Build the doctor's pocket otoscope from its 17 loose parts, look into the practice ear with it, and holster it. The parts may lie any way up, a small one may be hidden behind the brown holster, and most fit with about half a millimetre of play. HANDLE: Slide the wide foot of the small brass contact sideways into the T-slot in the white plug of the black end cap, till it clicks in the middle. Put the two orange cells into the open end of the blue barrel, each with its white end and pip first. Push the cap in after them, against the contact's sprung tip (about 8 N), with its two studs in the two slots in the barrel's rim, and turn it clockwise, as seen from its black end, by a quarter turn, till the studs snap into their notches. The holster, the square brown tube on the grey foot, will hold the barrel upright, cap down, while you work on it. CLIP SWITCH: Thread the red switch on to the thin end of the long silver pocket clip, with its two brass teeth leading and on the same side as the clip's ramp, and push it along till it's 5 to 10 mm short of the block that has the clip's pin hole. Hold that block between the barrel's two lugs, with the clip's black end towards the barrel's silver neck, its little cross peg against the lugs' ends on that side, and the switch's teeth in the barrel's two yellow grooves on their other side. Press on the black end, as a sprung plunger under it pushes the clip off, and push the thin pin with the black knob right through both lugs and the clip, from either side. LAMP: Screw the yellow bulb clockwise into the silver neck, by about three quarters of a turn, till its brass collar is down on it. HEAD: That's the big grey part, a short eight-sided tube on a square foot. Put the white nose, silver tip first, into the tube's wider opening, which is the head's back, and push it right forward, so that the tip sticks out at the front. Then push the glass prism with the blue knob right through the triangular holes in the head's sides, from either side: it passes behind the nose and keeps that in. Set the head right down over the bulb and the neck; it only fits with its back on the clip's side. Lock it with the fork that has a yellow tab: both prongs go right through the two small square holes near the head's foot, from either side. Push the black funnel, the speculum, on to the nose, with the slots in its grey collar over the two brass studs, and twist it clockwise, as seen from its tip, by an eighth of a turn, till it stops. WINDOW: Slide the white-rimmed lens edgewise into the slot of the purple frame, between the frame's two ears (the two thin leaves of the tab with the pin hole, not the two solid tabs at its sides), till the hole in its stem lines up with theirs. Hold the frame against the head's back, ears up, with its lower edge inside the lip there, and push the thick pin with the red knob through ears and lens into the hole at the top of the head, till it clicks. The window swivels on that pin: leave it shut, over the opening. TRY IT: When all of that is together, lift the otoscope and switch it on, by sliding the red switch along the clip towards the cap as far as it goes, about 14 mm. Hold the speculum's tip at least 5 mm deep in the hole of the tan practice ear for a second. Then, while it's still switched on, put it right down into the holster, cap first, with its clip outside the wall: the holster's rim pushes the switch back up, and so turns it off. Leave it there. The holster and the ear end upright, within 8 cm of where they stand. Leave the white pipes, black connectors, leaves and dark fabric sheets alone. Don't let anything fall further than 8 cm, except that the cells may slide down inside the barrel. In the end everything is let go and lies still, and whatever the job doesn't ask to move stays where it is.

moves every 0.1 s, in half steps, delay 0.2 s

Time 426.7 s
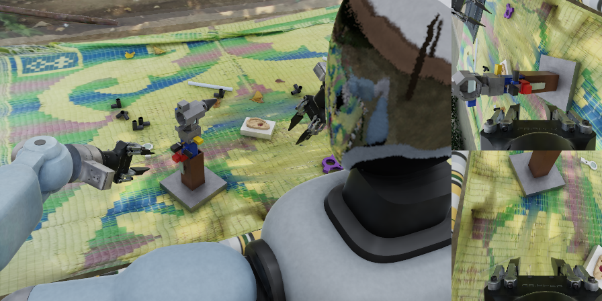C542 R544686473456589508463473589048e646601416 L453675442545559567468581450039e407615299

R564518536503472478500
R564518536503472478500
R564516536503472478500
R563516534503472478500e479504514
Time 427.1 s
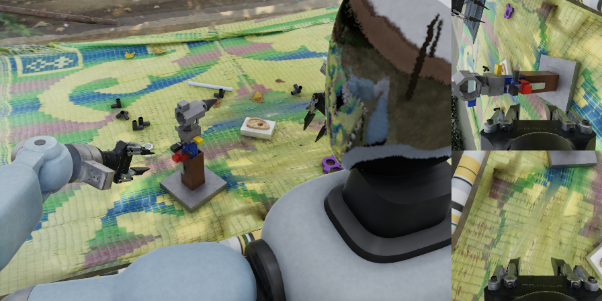C542 R557690479471596502440480577048e641598419 L453675442545559567468581450039e407615299

R565518535505472478500e479504514
R560526531502472480500
R557528526502474480500
R538522518500484485500
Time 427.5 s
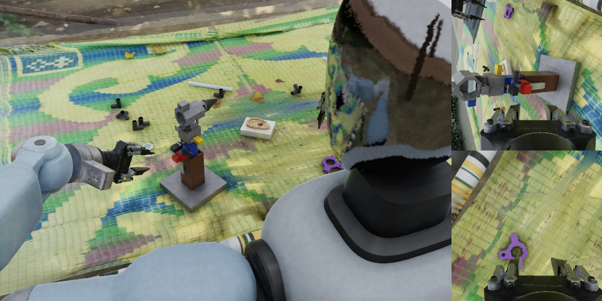C542 R571693487486599500422489561048e636598422 L453675442545559567468581450039e407615299

R521530506500492494500
R511536504499494496500
R511540499
R506532502501496498500
